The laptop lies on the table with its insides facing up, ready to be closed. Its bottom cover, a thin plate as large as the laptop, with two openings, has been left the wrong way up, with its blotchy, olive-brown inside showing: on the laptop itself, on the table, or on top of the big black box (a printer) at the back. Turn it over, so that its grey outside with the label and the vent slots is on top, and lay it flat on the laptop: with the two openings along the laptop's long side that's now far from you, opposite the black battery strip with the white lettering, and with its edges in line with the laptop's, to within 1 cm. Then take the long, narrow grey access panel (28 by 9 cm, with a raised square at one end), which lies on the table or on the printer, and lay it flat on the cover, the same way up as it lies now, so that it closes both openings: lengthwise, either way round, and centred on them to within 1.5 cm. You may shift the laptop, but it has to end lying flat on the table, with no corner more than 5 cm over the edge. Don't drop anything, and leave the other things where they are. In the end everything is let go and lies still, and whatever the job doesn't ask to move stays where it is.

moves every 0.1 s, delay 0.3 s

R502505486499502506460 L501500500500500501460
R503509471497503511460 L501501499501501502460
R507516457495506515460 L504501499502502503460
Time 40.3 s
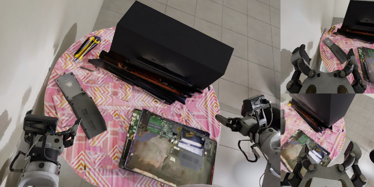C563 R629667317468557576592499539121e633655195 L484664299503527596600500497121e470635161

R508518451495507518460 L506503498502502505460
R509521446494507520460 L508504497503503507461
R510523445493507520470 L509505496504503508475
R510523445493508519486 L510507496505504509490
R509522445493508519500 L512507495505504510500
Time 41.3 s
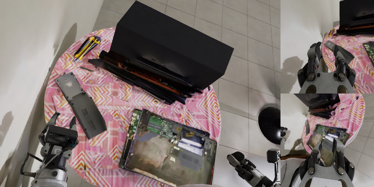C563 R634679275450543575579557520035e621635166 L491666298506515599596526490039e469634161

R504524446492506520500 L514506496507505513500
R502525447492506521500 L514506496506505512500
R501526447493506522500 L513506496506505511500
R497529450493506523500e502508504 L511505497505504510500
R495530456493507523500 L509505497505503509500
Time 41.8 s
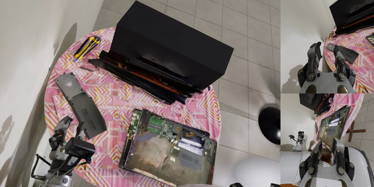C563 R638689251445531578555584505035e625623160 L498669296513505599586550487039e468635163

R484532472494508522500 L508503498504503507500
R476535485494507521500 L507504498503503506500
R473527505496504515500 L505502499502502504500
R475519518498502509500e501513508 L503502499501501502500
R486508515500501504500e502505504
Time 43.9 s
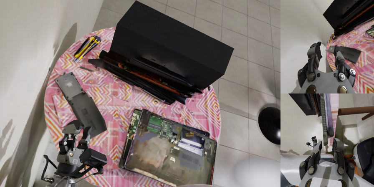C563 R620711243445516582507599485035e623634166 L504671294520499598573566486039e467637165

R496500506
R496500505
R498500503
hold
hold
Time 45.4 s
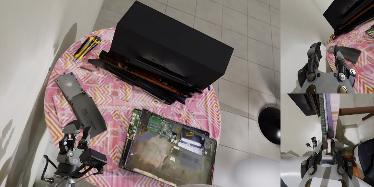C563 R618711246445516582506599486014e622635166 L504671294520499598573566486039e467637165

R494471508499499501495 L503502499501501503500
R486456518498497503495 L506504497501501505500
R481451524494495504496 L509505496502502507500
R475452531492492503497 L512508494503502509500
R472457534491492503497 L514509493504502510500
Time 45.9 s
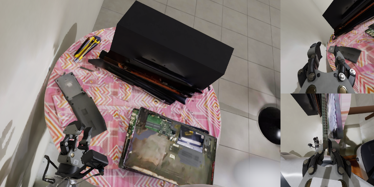C563 R616704250444515581504599484005e621631164 L505671294521498598571569486039e467637165

R467462536494493501497 L517510491504503512500
R464466537497493498497 L518511491504504513500
R459472536501493496497 L517511491504503513500
R457474536504494495497 L517511492504503513500
R455478535507495494497 L517510492504503512500
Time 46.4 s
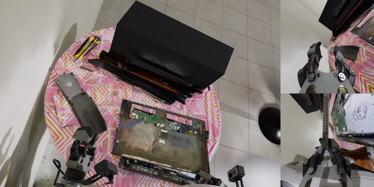C563 R602685265435525572503595469004e620625160 L512675290526497596555583488039e468638165

R454479535510495493497 L515510493504503512500
R454481533511496493497e485523516 L513508494503502510500
R455482532511497493497e484523517 L511507495502502508500
R461485527510498494497 L508504497502501505500
R466486522510497495497 L504503498
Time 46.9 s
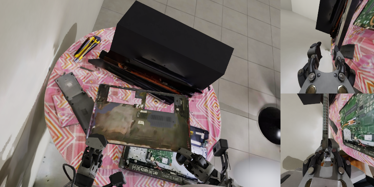C563 R581676282432528568518596478004e618633164 L521680286533497594533594491039e471640165

R480491512506498498497
R492495504 Le496500502
Le495500503
hold
hold
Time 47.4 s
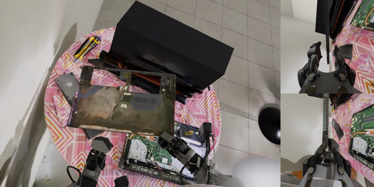C563 R565671291432524569527596493004e613641170 L523682285534497594527596493039e472640165

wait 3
L504501509
L508503517500501499500
L511502524501501498500
L511501527501500498500
L511499525
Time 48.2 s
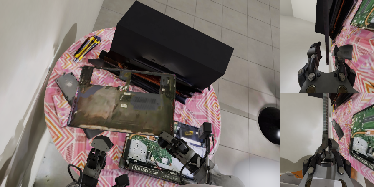C563 R565671291432524569527596493004e613641170 L524683287535498594527596492039e472642167

L510499522e501512520
L506499513e497507514
L503499504
hold
hold
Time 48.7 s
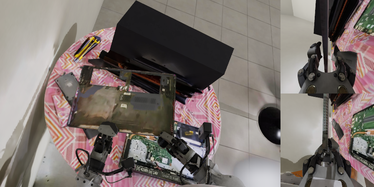C563 R565671291432524569527596493004e613641170 L528683298534496594529595494039e475648176

hold
L500501500500500499462
L500501500500500499462
L501500500500500500475
L501499500500500500495
hold
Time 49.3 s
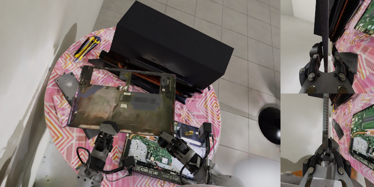C563 R565671291432524569527596493004e613641170 L529683299535496594529595494016e474649177

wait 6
R500500500500500500539
R500500500500500500539
R501502500500500499530
R501503500499500499510
R501502500
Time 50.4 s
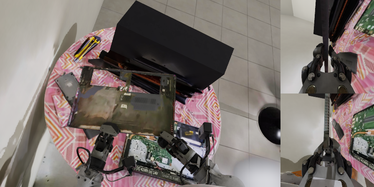C563 R565670291431523569526596493022e613641170 L529683299535496594529595493004e474649177

hold
hold
R509500492501500499500
R518497483501500498500
R531500474504497492500
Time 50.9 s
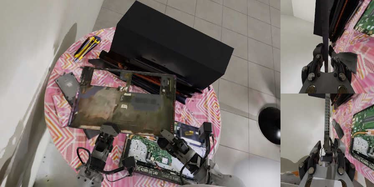C563 R565670291431524569527596493042e613640170 L529683299535496594529595493004e474649177

R540502469508494487500
R546509471513490479500 L499489500499501496497e489497502
R548513475517487474500 L499479500498502492497e485494500
R546517482520485471500 L498470497495504484497
R544520487521485471500 L496468494491506478497
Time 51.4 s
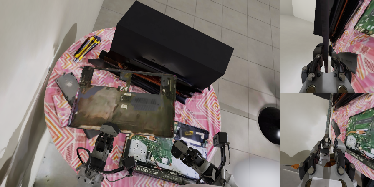C563 R578668282430523568537593507042e620632164 L529682299535496594531595493004e473648177

R541520491523484472500 L493469493489507475497
R539519494524484473500 L492471493488507473497
R537519495524484474500 L493474493487507473497
R536518496524484475500e559480510 L493476493486508474497
R532521488525478473500e568471513 L494479495486507474497
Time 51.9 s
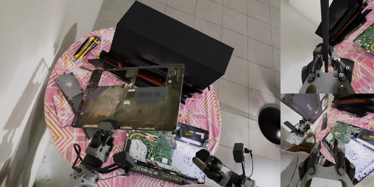C563 R598675275425531558564553555042e633629165 L527668297541494591562576478004e465643175

R533523485528475471500e557475515 L495481497486505474497
R533524483531473470500e555474519 L498485499485504473497
R532524481532471470500e552472522 L500486500485503473497
R529525478532469470500e546475523 L502488502485502473497
R526525478528471473500e534483521 L503488503484502473497
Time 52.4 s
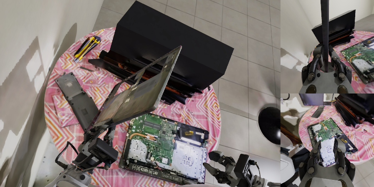C563 R613683274425537555559500581042e650624170 L524658295547493588585529456004e459638172

R523525482525475478500 L504490505485501472497
R521524486525477480500 L505490506486500472497
R519528489524478481500 L506493507485500472497
R517530491524479482500 L508492507486500472497
R510533496518484487500 L509492508487500471497
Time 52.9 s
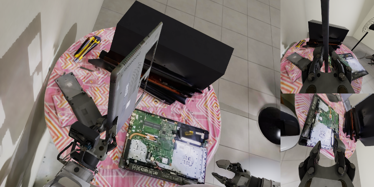C563 R626694267421545541504436577042e666617179 L525653297546493589584471454004e464640170

R504535501512489492500 L510492508487500471497
R501522503506494496500 L509494508488499472497
R501508502 L509495509488498473497
L509497508490499476497
L509496507493499479497
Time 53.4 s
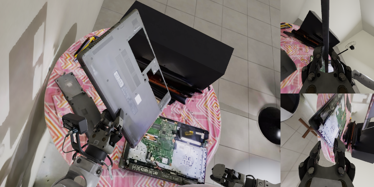C563 R631709264420550535470418548042e668622186 L528650301541492591557424468004e473644170

L505497503496500489497
L503498500499501497497
L501497500
L501498500
L500498500
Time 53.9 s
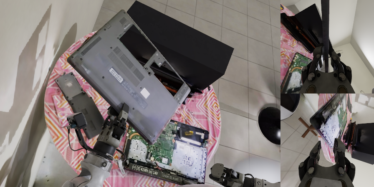C563 R631710265420550534469417547042e668624187 L531650304536492593529406481004e482647171

hold
hold
L501498499
L501498499
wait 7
R496500503
R491500507
R488499510
R488498510
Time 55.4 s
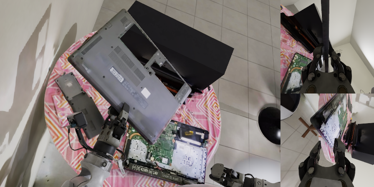C563 R631710265421550534468418547042e668624187 L531649304536491593529406480004e482647171

R486498511
R484498513
R481498515
R479497516
R481497514
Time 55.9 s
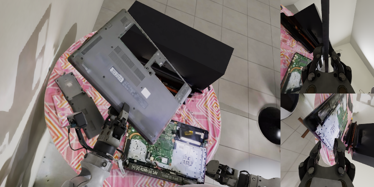C563 R626711268421551534468418548042e668625189 L531649304536491593529406480004e482647171

R482496513
R486497510
R488497509
R493497505
R495497503
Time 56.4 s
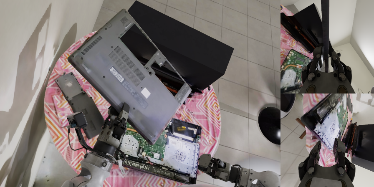C563 R619711274421551534468418548043e668628191 L531649304536491593529406480004e482647171

R497498502
R497497502
R497497502
R497498502
R497498502
R497497502
R498497501
R498498501
R506493497501501502500
R515488493502501503500
R512475495508503506500
R504463499513506509500
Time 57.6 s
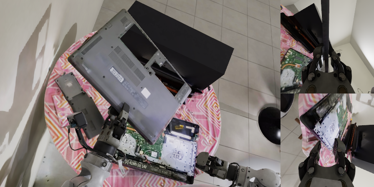C563 R617710275421550534468418547043e667629191 L531649304536491593529406480004e482647171

R486457504515507512500
R474457508516507512500
R463459512516507513500
R459462512515507513500
R455465512515507512500e476513490
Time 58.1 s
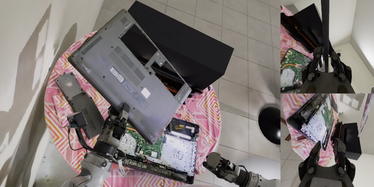C563 R617694275417530547484407532043e663627183 L531649304536491593529406480004e482647171

R455466513515507512500e475516493
R453467514515506512500
R453468517515506512500
R455470520515506513500
R457473521515506513500
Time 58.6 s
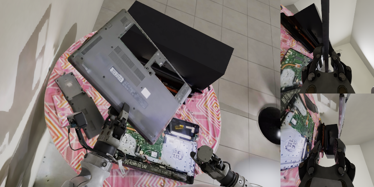C563 R596677280420499561507400507043e651633177 L531649304536491593529406480004e482647171

R464481523514506511500
R470486524512505510500
R484492516506503506500
R495496507502501503500
hold
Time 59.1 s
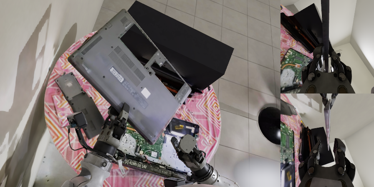C563 R576665288429468563525405481043e635646180 L531649304536491593529406480004e482647171

hold
hold
hold
hold
hold
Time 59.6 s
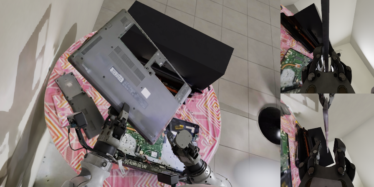C563 R573664291432463563529407477043e630650183 L532649304536491593529406480004e482647171

R494496506500501499500
R489494512
R485489516
R484489518
R485488516
R487489515
R492494509
R497497503
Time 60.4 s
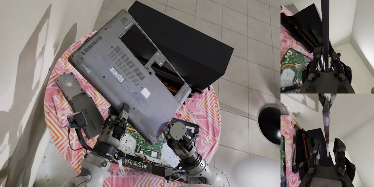C563 R567661297432465564528407478043e627652186 L532649304536491593529406480004e482647171

hold
hold
hold
R500500500499501500460
R500500500499501500460
R500499500500500500471
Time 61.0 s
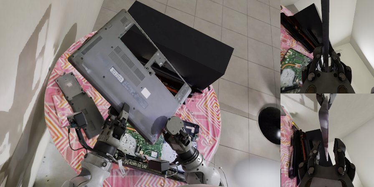C563 R564659300432464564528407477043e624654188 L532649304536491593529406480004e482647171

R500500500500500500491
hold
hold
hold
hold
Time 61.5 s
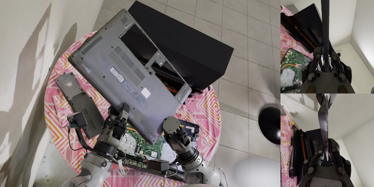C563 R564659300433464565528407477004e624653187 L531649304536491593529406480004e482647171

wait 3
L500500500500500499540
L500500500500500499540
L499502500500499500540
L499502500500499500540
L500503500499500500540
L500504501499500500530
L500504501499500500514
L499503501
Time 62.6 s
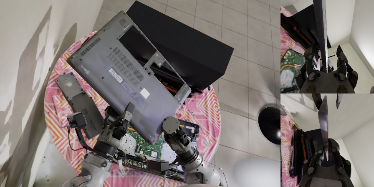C563 R564659300432465565528406478004e624653187 L532648304536490593528406479066e482647171

L499502501
L499503501
L499503501
L493503491
L487504480499499501500
L475508474498496502500
L466509473498494503500
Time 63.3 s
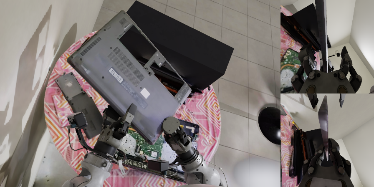C563 R564659300433465565528407478004e624653187 L531648304536490593528406478088e481646170

R511504493499497496497e523495498 L456509485498491504500
R522509487497494492497e538489496 L450507496498488505500
R534518480494491487497 L452504513497488508500
R540521476493490484497 L457504524494490510500
R545525475491491482497 L471500536492495511500
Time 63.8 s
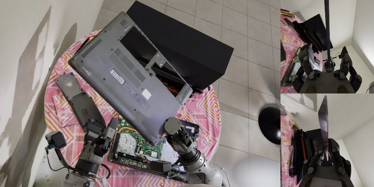C563 R566660298430467563526406479004e629652187 L517649294527491596533407482088e477637160

R546527475490492482497 L483498541490499512500
R546529476488493482497 L493494539491502510500
R546530478486495482497e539462496 L499493535492503509500
R545527477489492485497e538466504 L500495521496502505500
R544524476491488489497 L500495508
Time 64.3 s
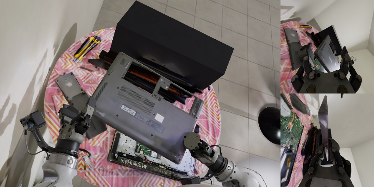C563 R587671288416496555502400495004e651639183 L501652307518511598550413501088e474642167

R541520479493488492497 L499502501
R537516483495489494497 L499503500
R521510491497494496497 L499503500
R509505499 L499503500
R502502500 L499503500
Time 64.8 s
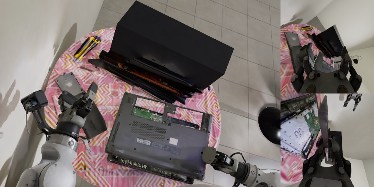C563 R608681277410520538482402508004e666626186 L501650314520517597555417503088e471647176

L499503500
L499503500
L499502500
hold
hold
hold
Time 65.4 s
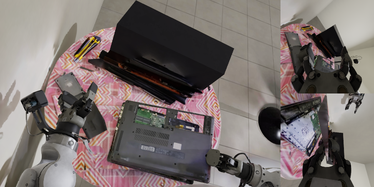C563 R611683276409523535479403509004e668625188 L501650314519517597555417504088e471647176

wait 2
R501507500500500501497
R501514501501500502497
R500516501501500503497
R500514501
R500512501501500502497
R500510501
R499508501
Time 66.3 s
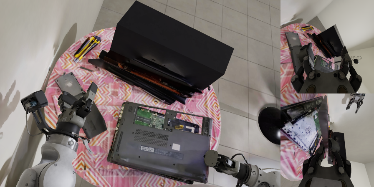C563 R612688276409521535480402508004e668628190 L501650314519517597555417504088e471647176

R499506500
R499506500500500502497
R499506500
R499506501
R498504500
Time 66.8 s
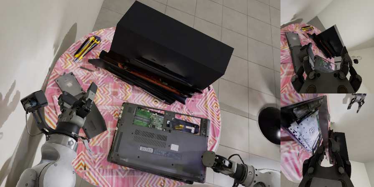C563 R613693277408520535482402508004e667631192 L501650314519517597555417504088e471647176

R498502500
hold
hold
hold
R497503499500500499539 L501510504495498502500
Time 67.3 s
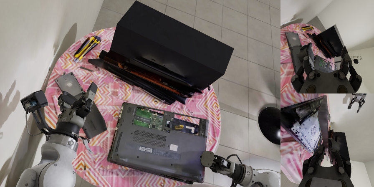C563 R613695277408519535483402508004e666633193 L501650314519517597555417504088e471647176

R496505499499500497539 L501521509490496503500
R497509499496500492530 L505525513488495504500
R498512499494500487510 L505528515487495505500
R499506500496499491500 L506516511493497502500
R499505499496499490500 L505516512492498502500
R500511499494500486500 L504526513486496505500
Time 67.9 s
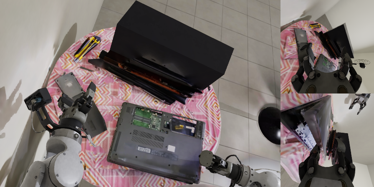C563 R612698277411528535475404512042e666632193 L500661317511534593558422521088e472650182

R499506499496499491500 L505515511492498504500
R499506499496499491500e514486507 L507513512492500503500
R501511499494499486500e518481511 L505525513486499505500
R498511496494498486500 L506526517485500506500e506507543
R498510497494498488500 L508524517485501506500e525509538
